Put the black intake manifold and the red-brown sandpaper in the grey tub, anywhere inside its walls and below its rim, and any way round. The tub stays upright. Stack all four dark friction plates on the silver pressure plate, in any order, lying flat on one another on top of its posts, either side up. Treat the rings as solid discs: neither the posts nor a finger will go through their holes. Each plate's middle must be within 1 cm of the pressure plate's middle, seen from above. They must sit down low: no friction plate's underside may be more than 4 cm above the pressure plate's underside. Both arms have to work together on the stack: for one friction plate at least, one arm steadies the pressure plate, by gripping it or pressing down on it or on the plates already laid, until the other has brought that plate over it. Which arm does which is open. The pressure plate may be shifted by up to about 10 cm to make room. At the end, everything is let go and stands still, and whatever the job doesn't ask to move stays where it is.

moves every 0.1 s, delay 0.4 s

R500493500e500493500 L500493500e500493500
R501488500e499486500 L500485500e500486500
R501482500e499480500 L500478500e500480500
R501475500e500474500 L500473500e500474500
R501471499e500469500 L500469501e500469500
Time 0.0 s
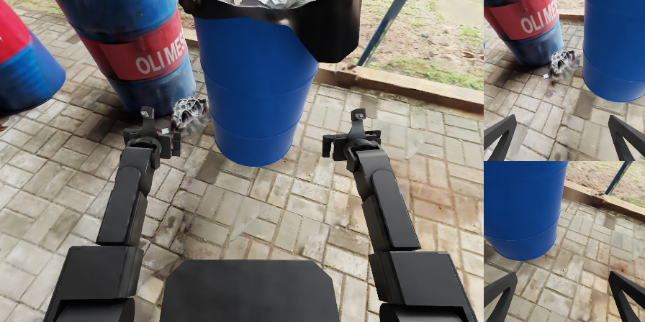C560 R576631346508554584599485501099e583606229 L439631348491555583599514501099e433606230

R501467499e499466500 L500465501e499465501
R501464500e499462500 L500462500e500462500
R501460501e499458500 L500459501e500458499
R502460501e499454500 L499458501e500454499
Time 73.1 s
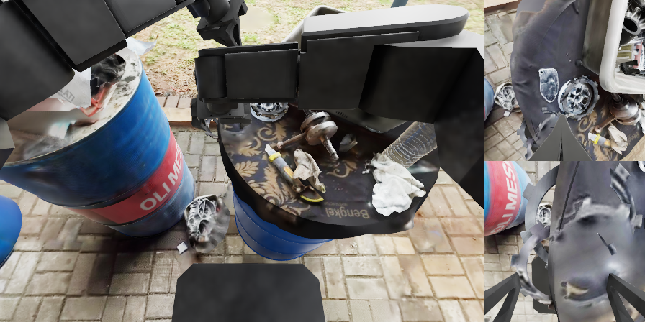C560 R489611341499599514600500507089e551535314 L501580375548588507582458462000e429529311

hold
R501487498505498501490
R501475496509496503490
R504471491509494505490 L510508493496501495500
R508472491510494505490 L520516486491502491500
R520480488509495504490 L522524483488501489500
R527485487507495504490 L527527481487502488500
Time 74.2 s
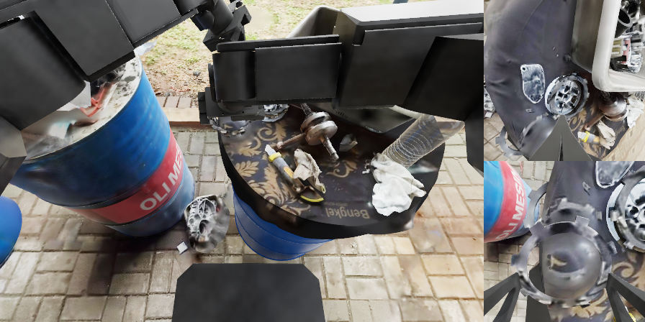C560 R496600338493595531599503513089e564533315 L506585371558582497576445465000e431534311

R527498486503498502490e532500492 L513519490494501496500
R525498486504497502490e531499491 L510513493496500496500
R523497485502496502490 L510509495496500496500
R514500493 L508512495497501498500
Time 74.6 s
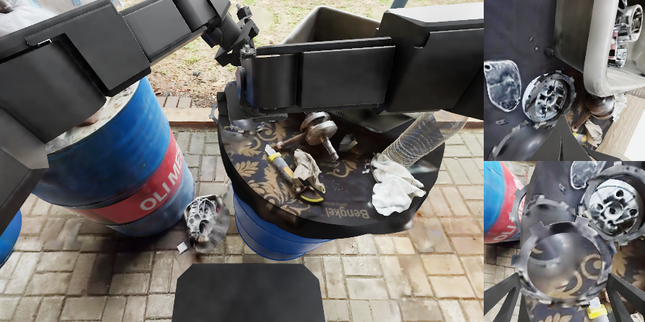C560 R506597336489592537598504517089e577533313 L513590367566574488568434469000e434541310

R503502495 L506513497
R498502496 L504514497
R498502496 L504516497
R498502496 L504516497
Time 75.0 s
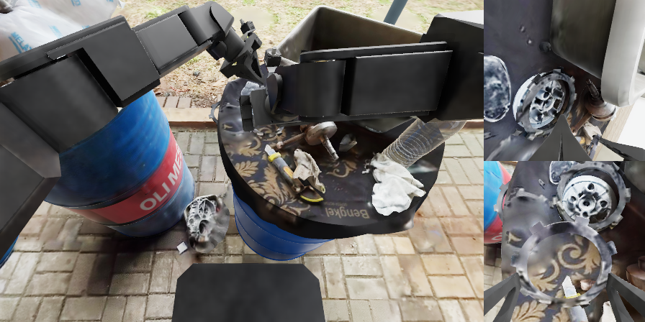C560 R516595333486590542598507518089e588532310 L515595365569570484565430472000e437545310

R498502497 L504515497
R498503497 L504511497
R498502497 L504510498
R498502497 L504511497e506500501
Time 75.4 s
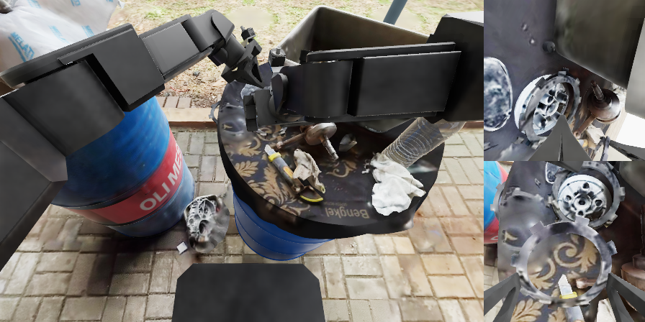C560 R517595333486590542598507519089e590532309 L516598365570569483564429472000e438546310

R498501498 L504511497
Re498495502 L502511497
Re498494502 L503509498
R501498501 L505509498
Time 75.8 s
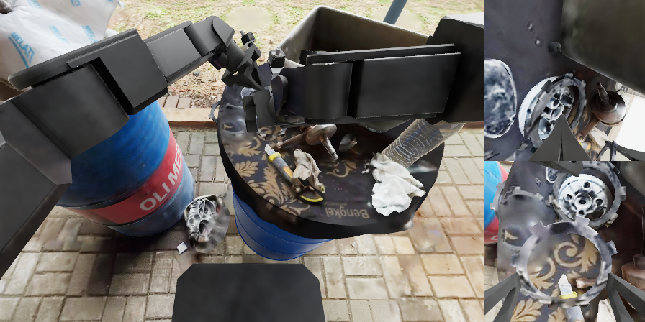C560 R516595332486590542598507519089e590533309 L516601365570569483564428473000e439547310

R500494505 L505508496
R500495504 L504507496
R500496503 L504506496
R500497501 L504505496
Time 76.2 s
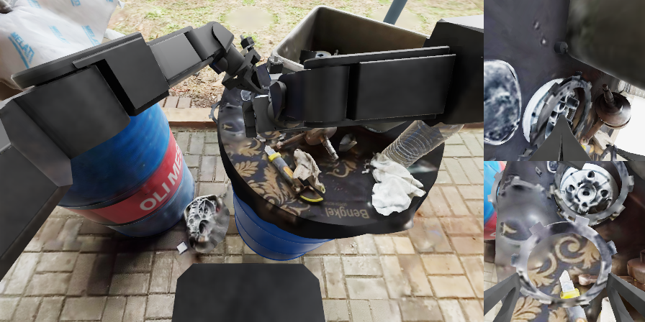C560 R516597331486590540598507520089e589533309 L516604365570569483564428473000e440547310

L504505496
L504505496
L503505496
L502504496
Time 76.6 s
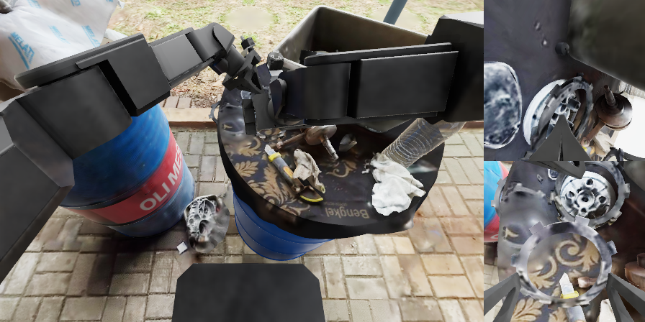C560 R516596332485590542598507520089e589532309 L516604365570569484564428473000e441548310

L500504497
L500504497
L500504497
R505500515505502500490 L500504497
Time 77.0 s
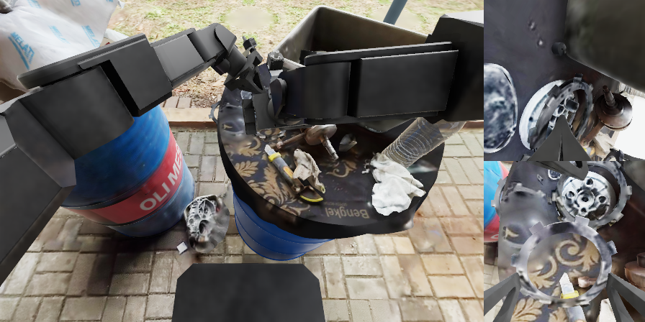C560 R516596332485590542598507520089e589532309 L517604365570569483564428472000e442548310

R511499530510503500490 L500504497
R514501528509504499490 L500503497
R516502525504504498490 L500504497
R513502524502503499490 L500504497
R514499527503504499490 L500503498
R513501518502503499490 L500503497
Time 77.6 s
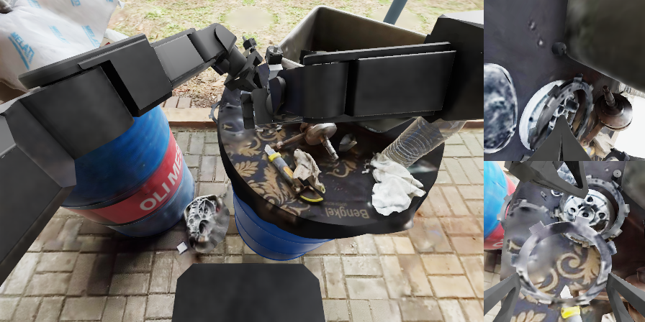C560 R515595337484586549598507521089e590532309 L517604365570569483564428472000e442548310

R512501514501502498490 L500504498
R510501513 L500504497
R510499516502502499490 L500504497
R509500514502503499490 L500504497
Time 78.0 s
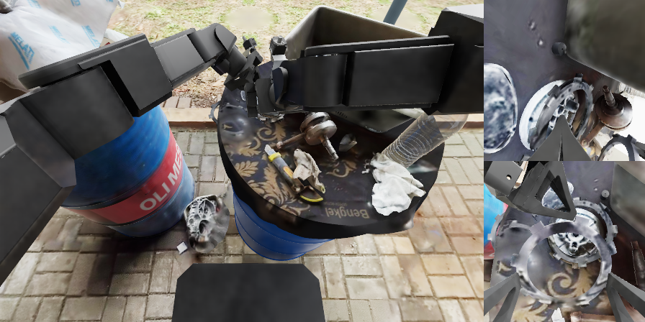C560 R517595345484584552598507519089e590530309 L517604365570569483564428472000e442548310

R510502510 L500503497
R508501510 L500504497
R508500511 L500504497
R508499511 L500504497
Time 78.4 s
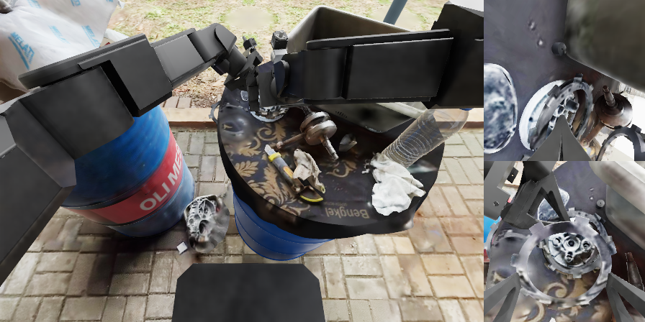C560 R518594349485584553598506519089e590528309 L517604365570569483564428472000e442548310

R508500508 L500504497
R506501504 L500504497
R506501503 L500504497
R505501502 L500503497
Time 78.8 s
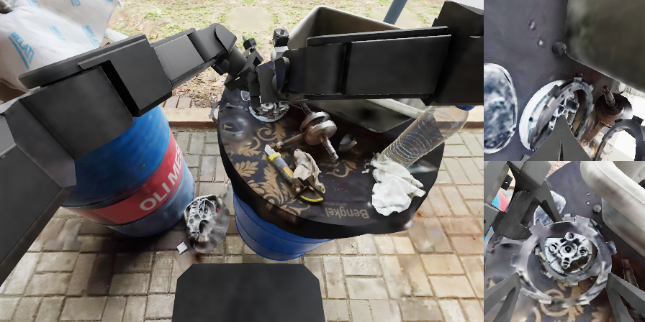C560 R519595352485584553598506518089e590528309 L517604365570569483564428472000e442548310

R506501502 L500503498
R505501502 L500503497
R504501502 L500504498
R503500501 L500504497
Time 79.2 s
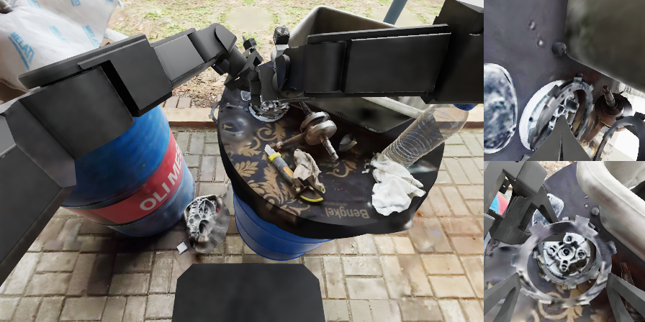C560 R520594353486583553598506517089e590527310 L517604365570569483564428472000e442548310

L500504498
L500504498
L499500498
L498497499
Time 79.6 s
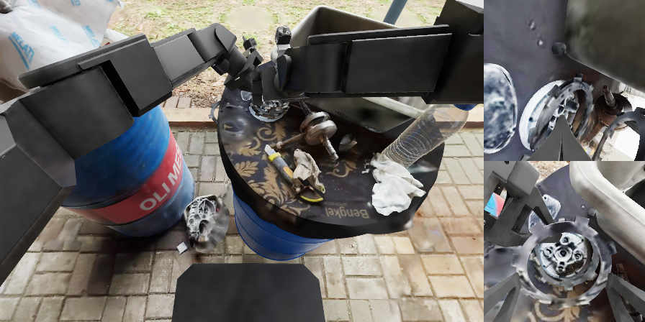C560 R521595353487583554598505517089e591527309 L517604365570569483564428472000e442548310

L497492501
L496488504
L495489505
L496489506
L497489506
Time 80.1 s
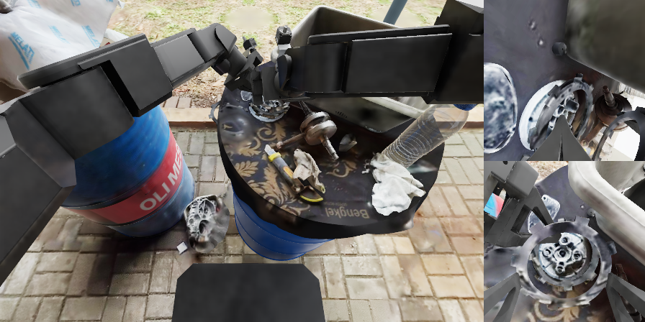C560 R521595353487583554598505517089e591527309 L517604365570569483564428473000e442548310

L497490505
L497490505
L498492504
L498492504
L499494503
L498497502
L498499501
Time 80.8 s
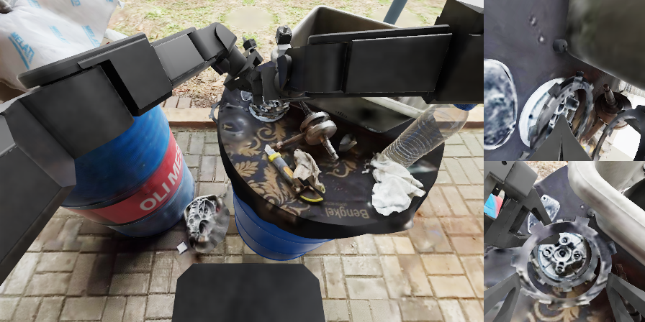C560 R521595353487583554598505517089e591527309 L517604364569570482565429473000e442548310

L498499501
L498499501
hold
hold
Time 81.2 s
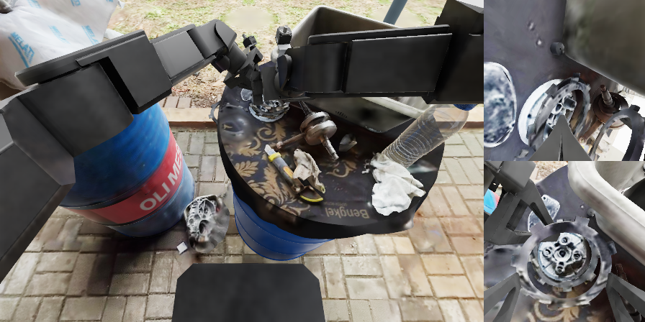C560 R521595353487583554598505517089e591527309 L517603365570570482564429473000e442547310

hold
L488491504502499503500
L476482507504499506500
L474477508505500507500
L476477504506501509500
L480479499507503510500
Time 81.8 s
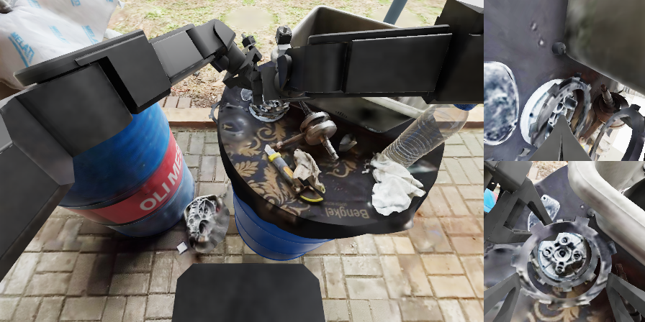C560 R521595353487583554598505517089e591527309 L516603365569570483565429474000e440546310

L481479498508503510500
R498503503498504499490 L484480499508501512500
R497505506496508499490 L491483497507501512500
R492505507495508500490 L497486496506502509500
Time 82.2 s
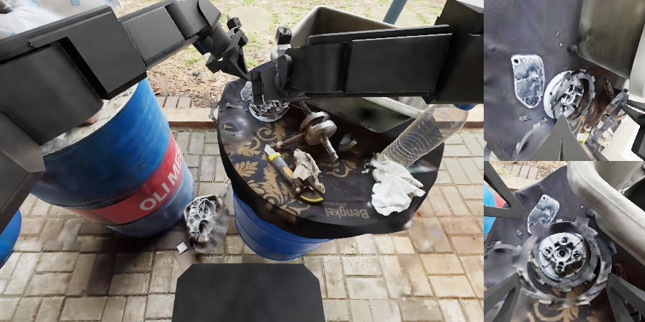C560 R521595353487583554598505517089e591527309 L505594369562578489573438471000e432539310

R486505505494508500490 L501493496503502505500
R488508504493509500490 L500500497
R489508504495508500490 L500503498
R492508503496506500490 L500503499
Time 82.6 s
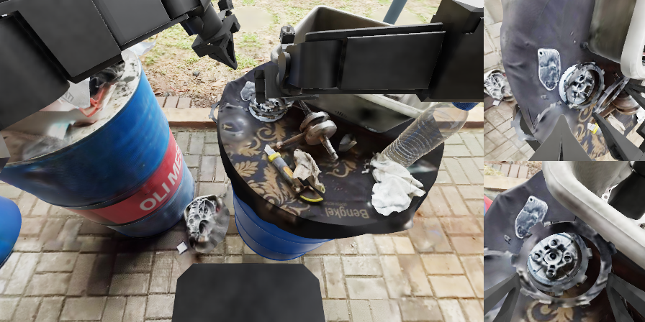C560 R523596356493585552600502509089e589527310 L498586369549587497582453467000e426532310

R492509501496504501490 L500502499e501493501
R493508500496503501490 L500502499e501492501
R493509498497502501490
R493510497
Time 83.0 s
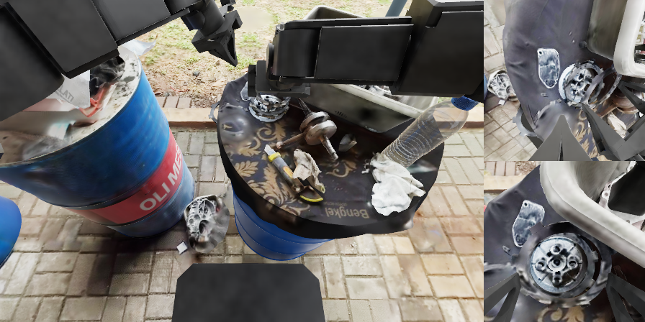C560 R521597358501588548600501498089e582529312 L498585369547588498583455465000e426530310

R492509495
R492505496
R492501498
R493501498
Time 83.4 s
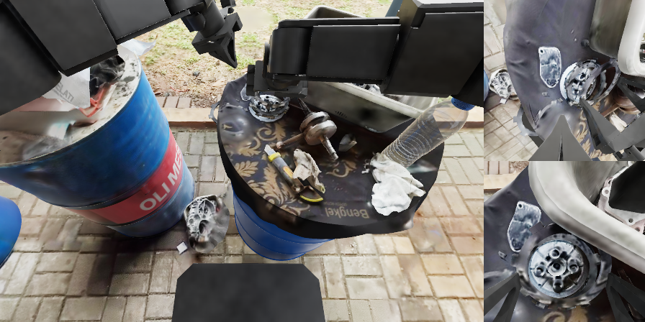C560 R521599359503589545600500493089e580530313 L497586369546589497583456465000e426528310

R493501498
R493501498
R494501498
R497502498
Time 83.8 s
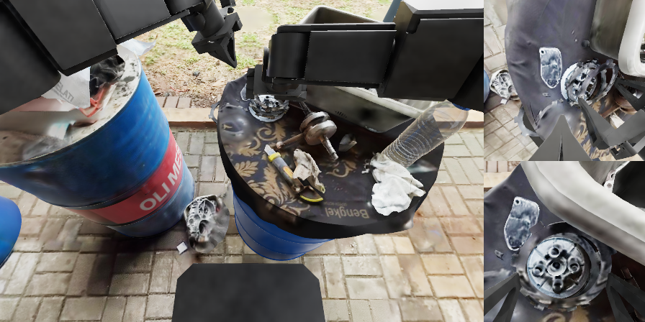C560 R521601359503590544600500493089e580531313 L497586369545589498583457465000e426528310

R499501499
hold
hold
hold
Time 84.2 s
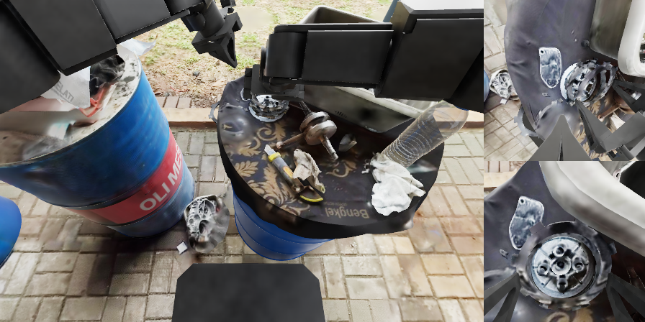C560 R519601358502590544600501494089e579531313 L497586369546589498583457465000e426528310

R498497499
R497495498
R495498498
R495500499
R497501499
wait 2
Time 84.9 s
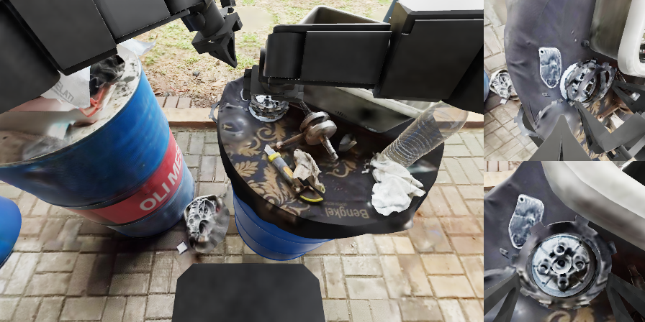C560 R519601358502590544600501493089e579532313 L497586369546589498583457465000e426528310

hold
hold
R500499500500500500514 L500499500500500500540
R500499500500500500512 L500499500500500500540
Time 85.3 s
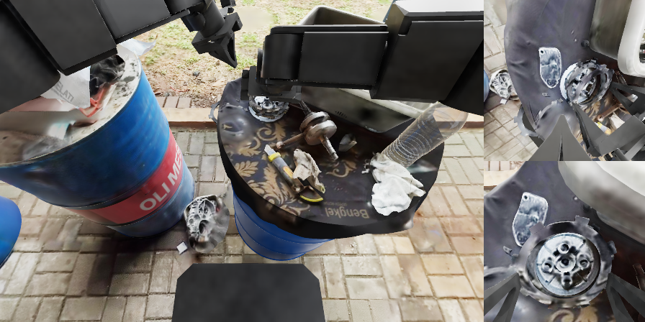C560 R518601358502590544600501493089e578532313 L497586369546589498583457465000e426528310

R500499500500500500509 L500500500500500500540
L500499500500500500524
L500499500500500500511
hold
hold
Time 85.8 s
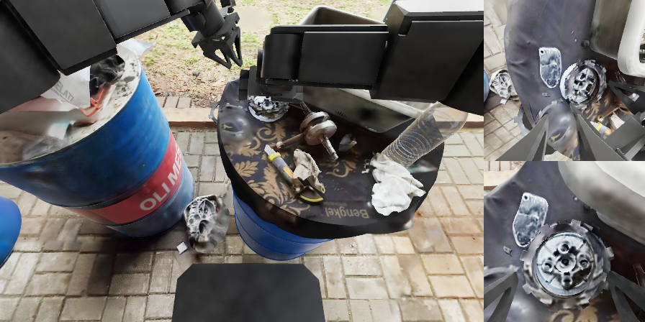C560 R518601358502590544600501493098e578532313 L497586369546589498583457465036e426528310

hold
hold
R501493493
R502487485
